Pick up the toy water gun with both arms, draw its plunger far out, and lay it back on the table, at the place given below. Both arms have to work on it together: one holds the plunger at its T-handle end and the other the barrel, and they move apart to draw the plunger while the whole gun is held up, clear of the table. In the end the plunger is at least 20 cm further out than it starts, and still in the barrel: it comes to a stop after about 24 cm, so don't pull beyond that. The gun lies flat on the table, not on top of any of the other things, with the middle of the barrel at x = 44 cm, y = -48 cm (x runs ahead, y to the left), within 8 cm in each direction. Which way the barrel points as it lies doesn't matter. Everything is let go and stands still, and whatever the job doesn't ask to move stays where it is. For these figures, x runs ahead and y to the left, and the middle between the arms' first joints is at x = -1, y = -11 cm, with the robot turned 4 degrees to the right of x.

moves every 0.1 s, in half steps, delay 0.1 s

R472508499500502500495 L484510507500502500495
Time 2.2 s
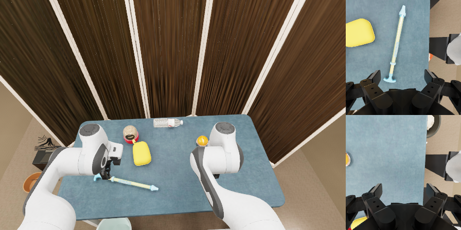C551 R548717341501600497505497400085e552631224 L423718340498600498501498400085e426630224

R441516500500504500495 L469520513500504500495
R427520500500504500500 L460526517
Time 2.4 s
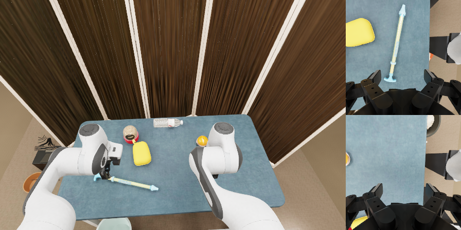C551 R545718340501600497504497400081e552630225 L422719341498600498500498400082e426629225

R433522503500506500495 L462526518500504498495
R437520501502506500495 L464524518502506500495
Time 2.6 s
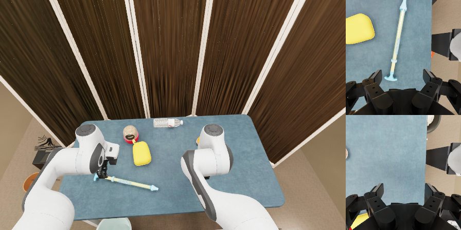C551 R536720340501600497502497400078e552630226 L417723343498600498498498400078e426628229

R435522501502504500500 L465526516
R433522499500504500495 L467528517500504500495
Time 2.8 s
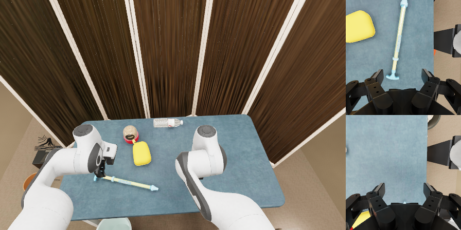C551 R529722340501600498500498400074e551629228 L413725345498600498497498400075e425627231

R435522501500506500495 L467528517500504498495
R435522503 L465526516500504498500
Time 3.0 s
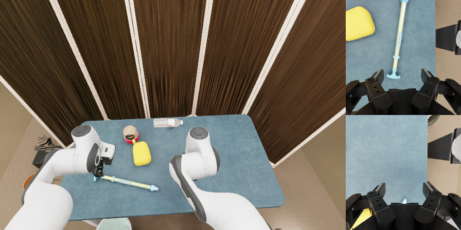C551 R522725340501600498498498400069e551628230 L410728346499600498495498400069e425626235

R435524501500504500496 L467528517500504500496
R435524501500506502500 L469530517500504500500
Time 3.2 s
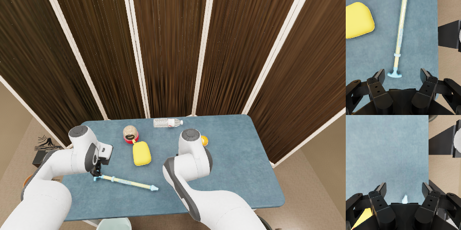C551 R517727340501600498498498400068e550627232 L407730347499600498494498400069e424625237

R435524503500506502500 L469530517
R435526501500506500495 L467532515502504500495
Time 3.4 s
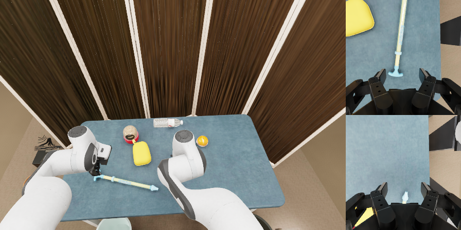C551 R510729340501600498496498400065e549626235 L404734349499600498493498400065e424624241

R437528501500506500495 L469532515502506500495
R437528501 L473534514
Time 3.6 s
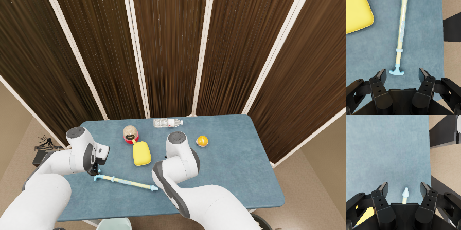C551 R502733340501600498493498400060e548625240 L400738351499600499491499400060e423623246

R439530502502504500500 L472536511500504500500
R437532501502506500500 L473534514
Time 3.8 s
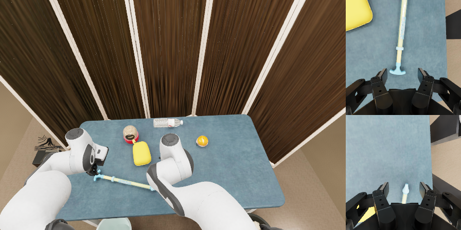C551 R495736340501600499492499400060e546624244 L397742352499600499489499401060e422623250

R437534499 L474536512500504500500
R441536502500506502500 L476538512
